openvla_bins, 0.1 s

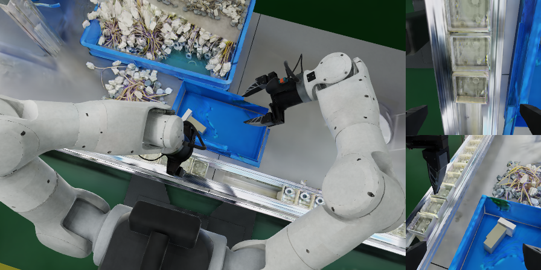R 131 -76 849, -78 26 58, -5 -94 34, 79. L -41 68 889, 22 32 92, 31 -92 24, 79. Camera 1114, 1 -25 -97

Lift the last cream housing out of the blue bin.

128 128 128 128 128 128 255 117 121 119 124 141 125 255
